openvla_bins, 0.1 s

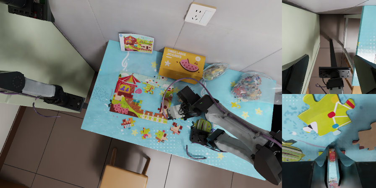R 270 79 816, 0 18 98, -26 -95 18, 11. L -385 -301 594, 14 -29 95, 97 24 -7, 87. Camera 832, 0 -18 -98

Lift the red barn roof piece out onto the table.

128 128 128 128 128 128 22 128 128 128 128 128 128 255
